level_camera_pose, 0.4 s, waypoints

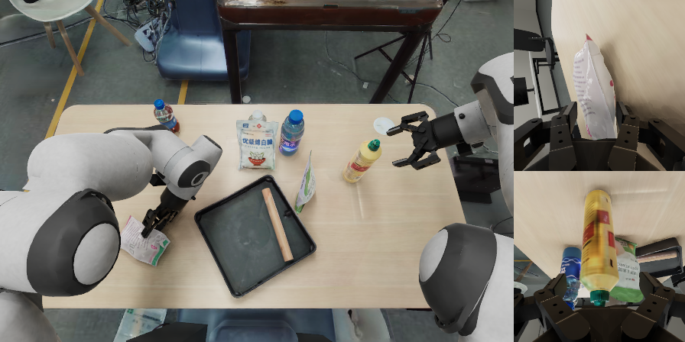R 362 688 354, -71 71 0, -1 -1 -100, 85. L -316 855 166, -59 50 -63, 34 86 37, 46. Camera 895, -1 92 39, 100 1 0
R590672338429571500499499400085 L421714292441550437534586537046

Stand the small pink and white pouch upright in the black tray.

L421714292441550437534586537042
